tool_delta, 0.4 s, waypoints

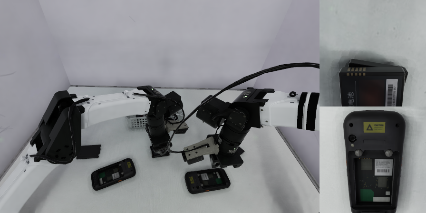R 182 479 276, -8 100 -3, -16 1 99, 0. L 9 546 397, 11 99 4, 34 0 -94, 70. Camera 589, 1 65 76, 100 -2 0

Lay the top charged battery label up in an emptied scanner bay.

R500500500 L498500512500497500501
